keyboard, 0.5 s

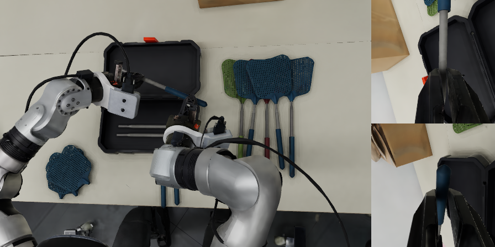R -110 694 209, 12 52 85, -23 84 -49, 12. L -221 690 262, 56 73 38, -34 63 -70, 7. Camera 864, -17 96 23, 98 17 0

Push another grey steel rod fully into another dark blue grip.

R> x12 L> d34 f1 s16 x7
